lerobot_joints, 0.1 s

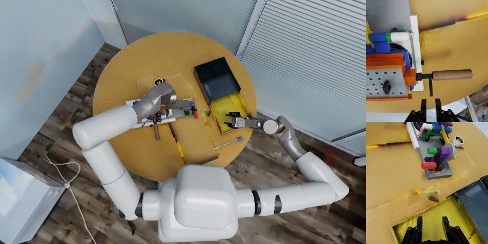R joints 32 80 -51 -110 28 1 38, 411 -197 123, 37 67 -64, 92 -15 37, 34. L joints -131 20 137 -97 -57 58 -61, 403 184 188, -4 25 -97, -99 -16 0, 14. Camera 38 52 1227, 31 -1 -95, -2 -100 0
{"right_j1.pos": 32.3, "right_j2.pos": 80.0, "right_j3.pos": -50.6, "right_j4.pos": -110.1, "right_j5.pos": 28.3, "right_j6.pos": 1.1, "right_j7.pos": 38.4, "right_grip.pos": 48, "left_j1.pos": -131.4, "left_j2.pos": 19.8, "left_j3.pos": 136.7, "left_j4.pos": -97.2, "left_j5.pos": -57.3, "left_j6.pos": 57.9, "left_j7.pos": -60.6, "left_grip.pos": 20}

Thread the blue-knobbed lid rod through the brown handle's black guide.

{"right_j1.pos": 35.1, "right_j2.pos": 80.1, "right_j3.pos": -50.4, "right_j4.pos": -109.1, "right_j5.pos": 23.9, "right_j6.pos": 3.3, "right_j7.pos": 47.7, "right_grip.pos": 51, "left_j1.pos": -131.4, "left_j2.pos": 19.8, "left_j3.pos": 136.7, "left_j4.pos": -97.2, "left_j5.pos": -57.3, "left_j6.pos": 57.8, "left_j7.pos": -60.6, "left_grip.pos": 20}
